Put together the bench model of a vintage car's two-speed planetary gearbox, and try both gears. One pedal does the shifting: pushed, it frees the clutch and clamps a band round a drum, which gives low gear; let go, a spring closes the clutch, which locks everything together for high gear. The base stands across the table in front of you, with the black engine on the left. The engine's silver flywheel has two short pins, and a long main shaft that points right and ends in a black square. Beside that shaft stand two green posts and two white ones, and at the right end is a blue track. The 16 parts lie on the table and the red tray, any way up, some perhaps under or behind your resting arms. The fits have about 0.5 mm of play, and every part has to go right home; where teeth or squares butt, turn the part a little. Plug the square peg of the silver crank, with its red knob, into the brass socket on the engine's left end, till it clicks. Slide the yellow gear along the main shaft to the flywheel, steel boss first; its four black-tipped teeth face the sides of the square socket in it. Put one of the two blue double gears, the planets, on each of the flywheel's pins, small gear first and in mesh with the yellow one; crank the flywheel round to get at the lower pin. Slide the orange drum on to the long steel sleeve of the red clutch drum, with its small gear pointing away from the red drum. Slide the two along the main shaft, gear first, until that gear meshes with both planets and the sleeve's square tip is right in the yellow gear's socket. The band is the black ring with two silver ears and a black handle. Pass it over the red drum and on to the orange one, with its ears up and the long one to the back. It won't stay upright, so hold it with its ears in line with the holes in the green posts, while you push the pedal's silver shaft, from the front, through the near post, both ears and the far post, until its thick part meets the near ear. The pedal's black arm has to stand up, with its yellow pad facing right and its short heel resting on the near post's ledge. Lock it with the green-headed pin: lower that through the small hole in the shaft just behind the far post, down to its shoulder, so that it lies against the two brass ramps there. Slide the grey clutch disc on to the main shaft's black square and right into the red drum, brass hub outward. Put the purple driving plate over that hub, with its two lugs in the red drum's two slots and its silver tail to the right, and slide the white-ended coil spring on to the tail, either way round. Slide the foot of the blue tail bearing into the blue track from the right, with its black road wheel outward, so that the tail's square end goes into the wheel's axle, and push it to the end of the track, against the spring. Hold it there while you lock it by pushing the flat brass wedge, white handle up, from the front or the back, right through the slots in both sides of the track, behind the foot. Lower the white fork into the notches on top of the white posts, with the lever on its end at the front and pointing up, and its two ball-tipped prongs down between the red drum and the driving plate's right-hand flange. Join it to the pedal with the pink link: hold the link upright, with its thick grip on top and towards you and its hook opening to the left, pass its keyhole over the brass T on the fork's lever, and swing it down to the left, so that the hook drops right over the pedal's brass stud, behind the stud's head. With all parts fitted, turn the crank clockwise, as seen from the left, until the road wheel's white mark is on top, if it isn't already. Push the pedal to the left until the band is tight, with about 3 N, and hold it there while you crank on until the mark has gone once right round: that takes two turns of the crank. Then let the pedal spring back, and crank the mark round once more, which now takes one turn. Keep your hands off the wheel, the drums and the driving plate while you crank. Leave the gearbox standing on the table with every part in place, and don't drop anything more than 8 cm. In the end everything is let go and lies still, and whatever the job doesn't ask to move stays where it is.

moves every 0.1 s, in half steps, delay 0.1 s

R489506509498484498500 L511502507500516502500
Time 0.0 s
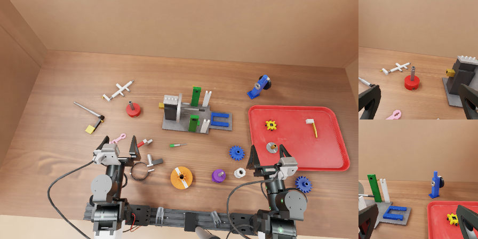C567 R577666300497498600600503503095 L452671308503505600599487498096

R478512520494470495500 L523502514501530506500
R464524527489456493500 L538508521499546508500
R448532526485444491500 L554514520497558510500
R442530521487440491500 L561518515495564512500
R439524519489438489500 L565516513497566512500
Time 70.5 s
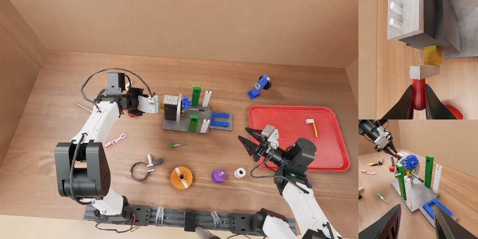C567 R559673313427517567568500574040 L475688352555571543492557418014

hold
L501488488502502498500
L502478476504504496500
L501484466502504496500
L502490458502504496500
L502504454
L500514452
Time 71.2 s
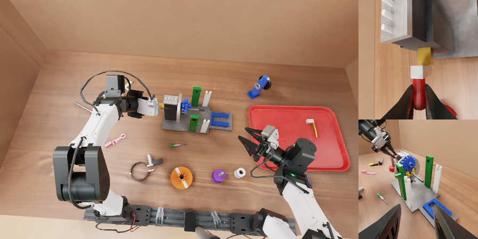C567 R559673313427517567568500574040 L474688349555572543491556418014

L502538458498502496500
L503556464494502497500
L504556480498502496500
L505552490
L505534518506502498500
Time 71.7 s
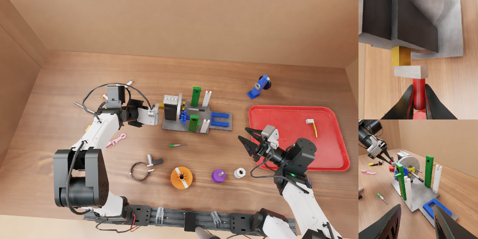C567 R559673313427517567568500574040 L474696343555572542491555417014

L506514542512502497500
L506508552514500497500
L507500560516500497500
L509492559512500497500
L509486555510500497500
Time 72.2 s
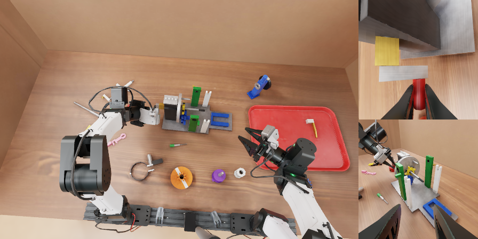C567 R559673313427517567568500574040 L474704348556571542490556418014

L508478547510500497500
L508474542510500497500
L507474534510500497500
L506474528510500497500
L504482518508498497500
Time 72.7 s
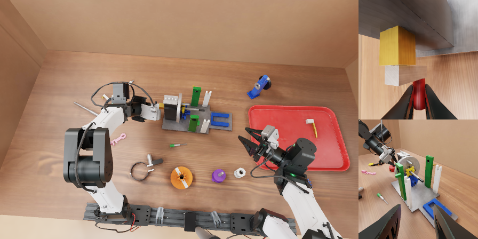C567 R559673313427517567568500574040 L475705352556571543490557418014

L503486512506498498500
L501492508504498498500
L500496504502496498500
L500500502
L498504498500496500500
L498508494
L498508494
L498508494
L498508494
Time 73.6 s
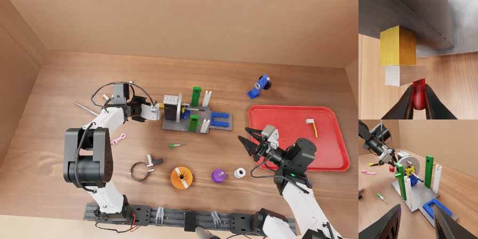C567 R559673313427517567568500574040 L475705352556571543490557419014

L498508494
L498508494
L497508492
L497508492
L497508492
R515506493489502489507 L497508492
R531514483476502480507 L497508492
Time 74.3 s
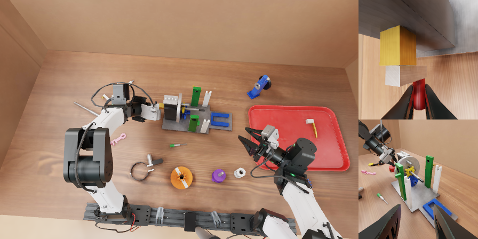C567 R559674313427519566568504574042 L475705353556570544491558419014

R545504484485502465500 L497508492
R551496490498498452500 L497506492
R555504491498496448500 L498506494
R557514491494494448500 L496506496
R559524489488494449500 L496506496
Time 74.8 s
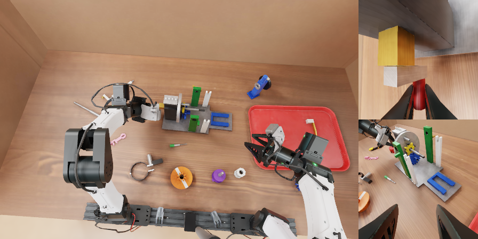C567 R566676307432545558570516570047 L475705352556570544491558419014

R559528487482496449500 L496504496
R561528483478496452500 L496504496
R561530481474498454500 L498504498
R562532479470498454500 L498504498
R562532477468498457500 L498504498
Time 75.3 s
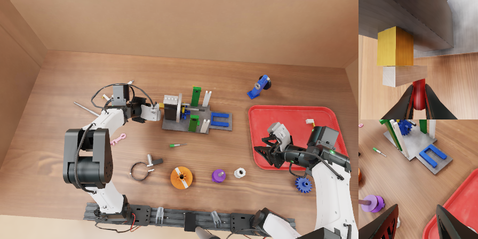C567 R576680304446571546572511568047 L475705352556570544491558419014

R564532477466500457500 L498504498
R564532475464500459500 L498504498
R562532471464500459500
R562530471462500459500
R562528469462500459500
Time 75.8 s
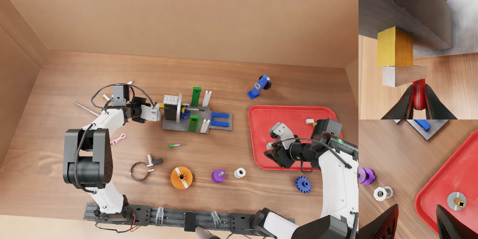C567 R587684299465590527575510565047 L475705352556570544491558419014

R560528469460500459500
R559528467458502459500
R559526467459502461500
R559524467459504461500
R559522467458502459500
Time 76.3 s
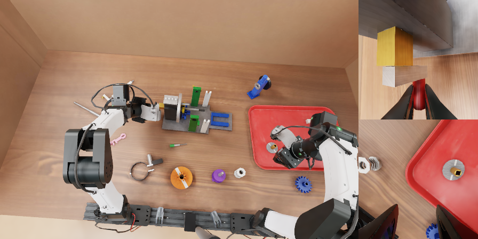C567 R597689294486599503578509562047 L475705352556570544491558419014

R559520467458502459500
R561520467460502459500
R563518467460504459500
R561516467458504459500
R561514467458502457500
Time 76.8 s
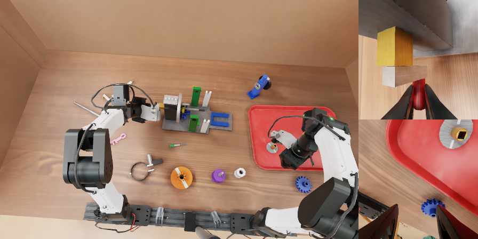C567 R607693289507597477581508558047 L475705352556570544491558419014

R562514469458502457500
R546506476471500468500
R544504478473500470500
R540502479474500472500
R538506479472500472500
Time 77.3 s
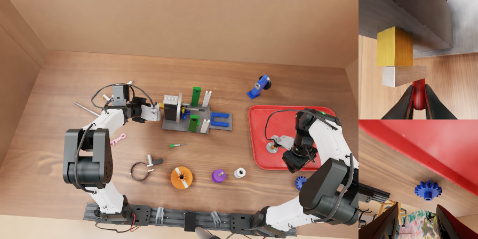C567 R615696284523588457583505555047 L475705352556570544491558419014

R529504484480498478500
R527500486484498479500
R523498488485496483500
R523502486481498484500
R523502486481498484500
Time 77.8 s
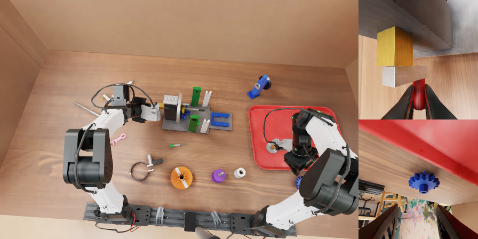C567 R619697282531580448584503554047 L475705352556570544491558419014

R525502486483498483500
R523500488485496483500
R519498488487496487500
R513498491489496491500
R509496493491496493500
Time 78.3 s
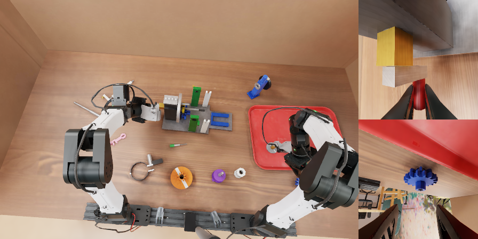C567 R622698281536573442584501553047 L475705352556570544491558419014

R507498493494498495500
R507498493494498495500
R507498493494496497500
R505498494494496497500
R504498496
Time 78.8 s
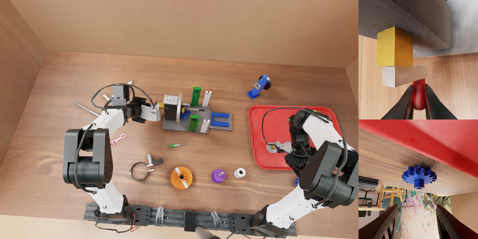C567 R623698280538572441584500554047 L475705352556570544491558419014

R502500496
hold
hold
R498502498
R498502498
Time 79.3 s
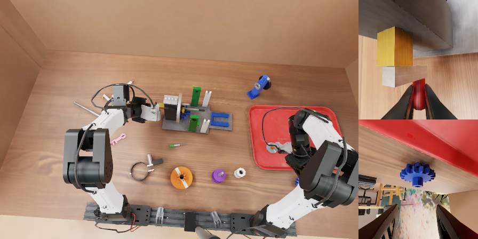C567 R624697280539570441584500555047 L475705352556570544491558419014

R499506492507488507500
R501510488513478511500
R500506482515468517500
R502496482518462519500
R504498480518460523500
R500504478516456525500
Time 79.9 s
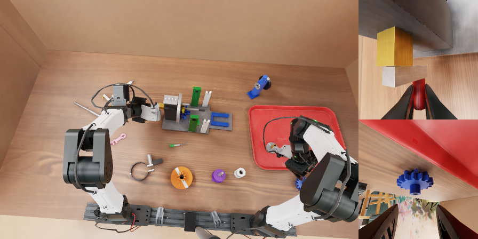C567 R625700279544577454575497566047 L475705352556570544491558419014

R500514478512458525500
R502522480512460525500
R503528484506470520500
R501526486503480516500
R499522492503486510500
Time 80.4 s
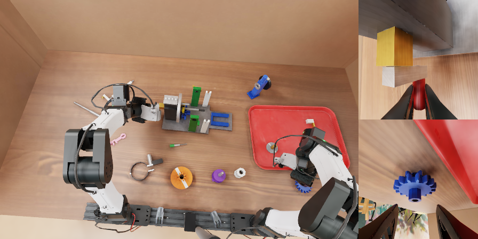C567 R627704275543585469560498580047 L475705352556570544491558419014

R501518494505492508500
R500514496504494506500
R502514496504496506500
R501516494504498506500
R501518494504498506500
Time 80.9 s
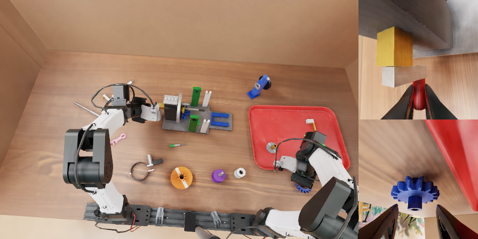C567 R628707274543585471557499582047 L475705352556570544491558419014

R498514494502498506500
R496512496502498506500
R496510498502500506500
R496510498502500506500
R496510498502500506500
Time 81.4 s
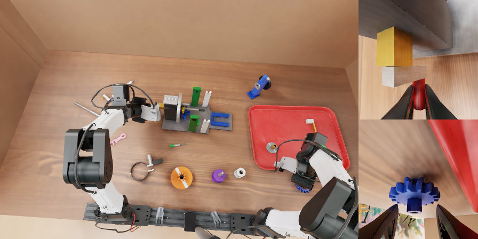C567 R629708273543585471557499582047 L475705352556570544491558419014

R496508498504500506500
R494508499
R494504499
hold
hold
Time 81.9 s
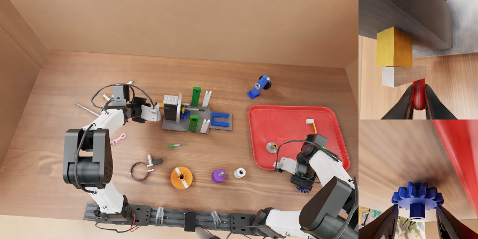C567 R628710273541587472557500582047 L475705352556570544491558419014

R502496502
R502496502
R502496502500500498460
R502496502500500498460
R502496502500500498481
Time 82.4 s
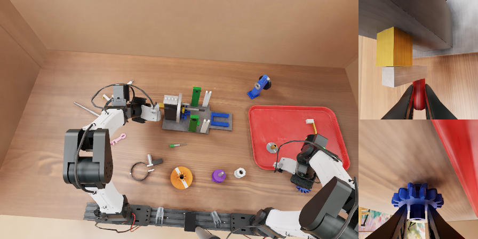C567 R628710273540587472557500582021 L475705352556570544491558419014

R502496502500500498489
R502496502500500498489
R502496502500500498489
R502496502
R502496502
R502496502
R504496502
R504496502
R504496502
R504496502
R502498502
R500472500
R498446498500500502490
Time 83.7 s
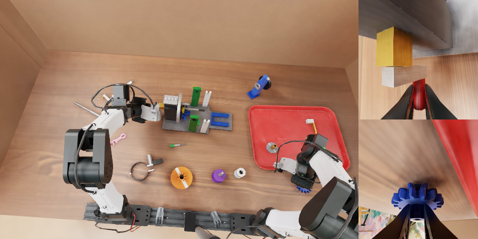C567 R628709273541587472557500582018 L475705352556570544491558419014

R492416523508498505490
R490402551517496507490
R478430574525494514490
R465462589530494522490
R453486584528492528490
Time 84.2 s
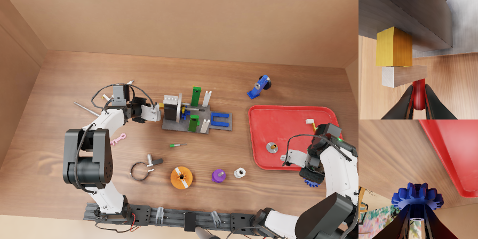C567 R627692279540589478555496584018 L475705352556570544491558419014

R445492583527492532490
R439496581523492534490
R435496582521492534490
R431498582521490536490
R426498580521490536490
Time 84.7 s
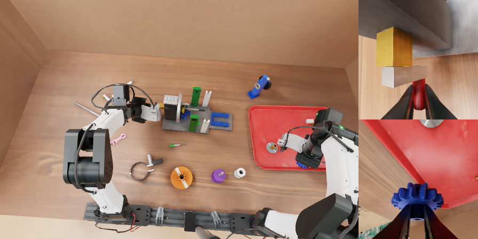C567 R619687294529596496550489586018 L475705352556570544491558419014

R426498576519490539490
R422500575519490539490
R420502575519490539490
R418504575517490539490
R416506575517488541490
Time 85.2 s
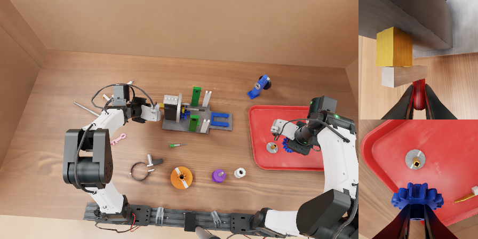C567 R608685308513599510546485588018 L475705352556570544491558419014

R416508577517488541490
R416508575517488541490
R412506572515488541490
R407504568516486543490
R407502566516486543490
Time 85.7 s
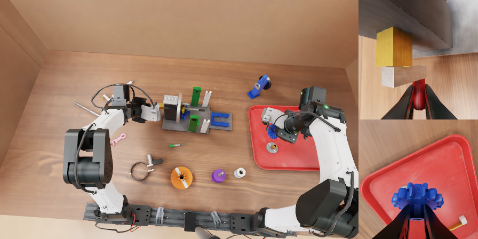C567 R595684321494597522542483589018 L475705352556570544491558419014

R403500562514486543490
R399498559512484543490
R402498552510484543490
R400494549510484543490
R398492547508482546490
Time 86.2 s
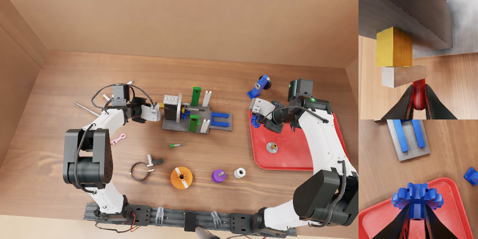C567 R580684331474592529537481591018 L475705352556570544491558419014

R399490543508482544490
R397488541508482546490
R395486535506480546490
R400486530504482544490
R398484527502480546490
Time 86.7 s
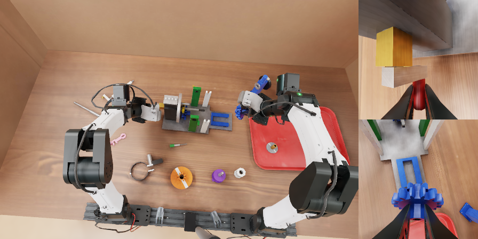C567 R564682339454583532531481593018 L475705352556570544491558419014

R394480523502478548490
R401480518502478544490
R399478513500476546490
R396476509498476546490
R408480506498478542490
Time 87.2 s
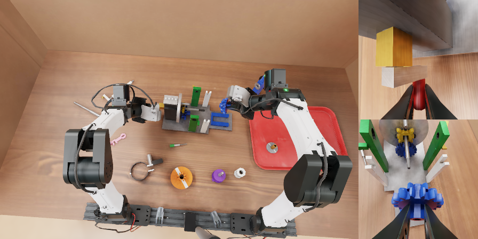C567 R548678343436571528523483596018 L475705352556570544491558419014

R404484500496476545490
R406486500496474545490
R413490497494476543490
R431508496493480535490
R448520496492486527490
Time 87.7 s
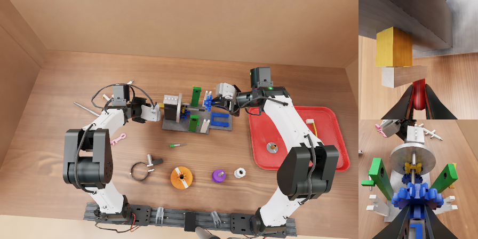C567 R533676345421557521514484598018 L475705352556570544491558419014

R457532494492490521490
R463540487487492517490
R468544481483492515490
R474544480481492514490
R472538482483492513490
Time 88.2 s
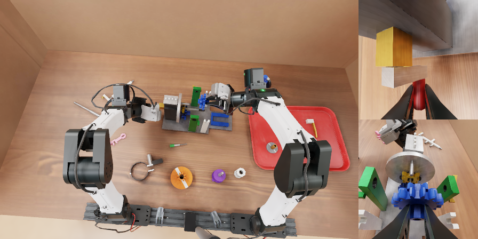C567 R528678347417552521512481597018 L475705352556570544491558419014

R468532483485492513490
R464528481485492513490
R466528481485492511490
R474530480485494511490
R480530482485494511490
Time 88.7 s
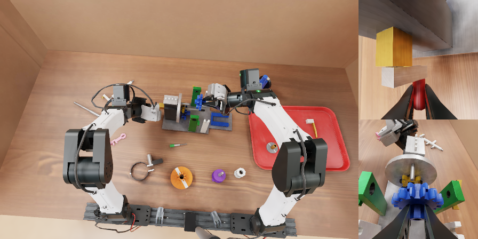C567 R525679347417551520512481597018 L475705352556570544491558419014

R484530481483494509490
R484528481485494509490
R484526481485494509490
R484526481485494509490
R487522483489494509490
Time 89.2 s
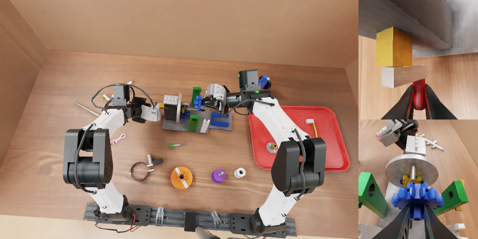C567 R524680346416551519512484598018 L475705352556570544491558419014

R491512489493496507490
R496502494496496504490
R498496498
hold
R500496502
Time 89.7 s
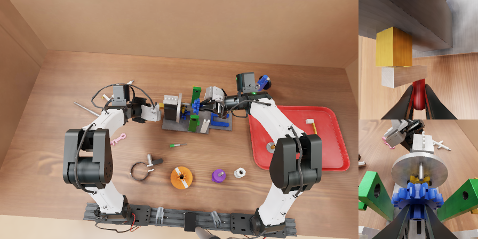C567 R523683344414549514510489599018 L475705352556570544491558419014

R500496502
R500496504
R500496504
R500496504
R501494506
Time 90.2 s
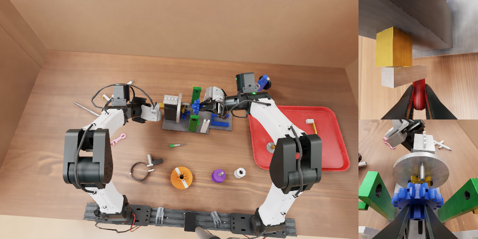C567 R523683344414549513510490599018 L475705352556570544491558419014

R501496506
R500496504
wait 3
R496500504498502500490
R495500506494502501490
R491502509490502501490
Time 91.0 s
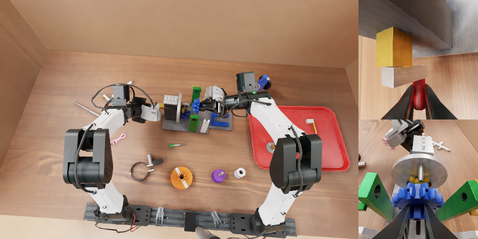C567 R523683345414549514509489599018 L475705352556570544491558419014

R489502507486502501490
R492502505488502501490
R496500500492502501490
hold
hold
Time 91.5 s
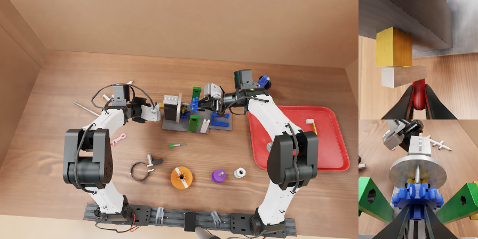C567 R521683346414549512509493599018 L475705352556570544491558419014

hold
R496500498
R494500501
R492500501
R492500501
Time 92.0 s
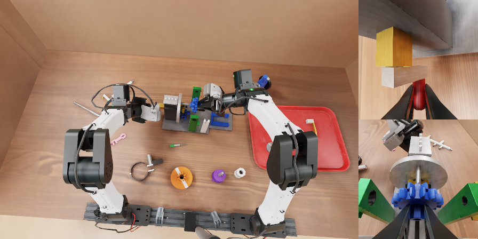C567 R521683345414549511510494599018 L475705352556570544491558419014

R490500503
R490500503
R492500503
R494500502
R496502502
